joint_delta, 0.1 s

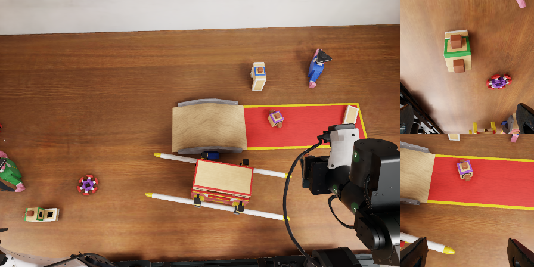R joints 4 42 43 -49 0 0, 233 -230 205, 66 5 -75, 7 -100 0, 65. L joints 62 108 84 -86 14 -21, 155 471 123, 5 -42 -91, 100 -4 7, 83. Camera 66 30 793, 36 -1 -93, -3 -100 0

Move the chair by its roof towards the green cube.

R464499500499500500501 L391414543476497580501
